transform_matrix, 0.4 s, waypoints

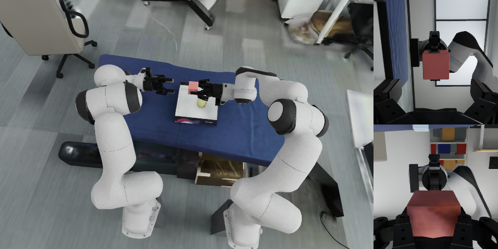R 590 54 221, 0 100 0, -100 0 1, 39. L 590 166 223, -1 -100 1, 0 1 100, 85. Camera -157 33 1197, 47 3 -88, 10 -99 2
right matrix: -0.005 -1.000 -0.001 0.590 0.002 -0.001 1.000 0.054 -1.000 0.005 0.002 0.221; gripper: 0.039
left matrix: 1.000 -0.001 -0.006 0.590 -0.006 0.009 -1.000 0.166 0.001 1.000 0.009 0.223; gripper: 0.085

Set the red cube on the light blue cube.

right matrix: -0.005 -1.000 -0.001 0.590 0.000 -0.001 1.000 0.054 -1.000 0.005 0.000 0.221; gripper: 0.000
left matrix: 1.000 -0.001 -0.006 0.590 -0.006 0.002 -1.000 0.060 0.001 1.000 0.002 0.224
